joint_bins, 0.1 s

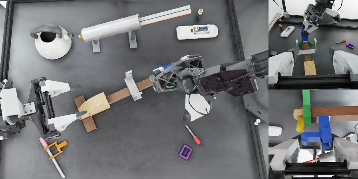R joints 3 2 35 -41 49 -81, 75 -119 98, 48 23 -85, -38 92 4, 53. L joints -27 -13 70 132 59 -157, -22 126 189, 22 -97 -13, -97 -23 1, 62. Camera -164 -5 782, 26 -2 -97, -7 -100 0

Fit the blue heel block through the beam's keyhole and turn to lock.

128 128 128 128 128 128 202 128 128 128 128 128 128 255
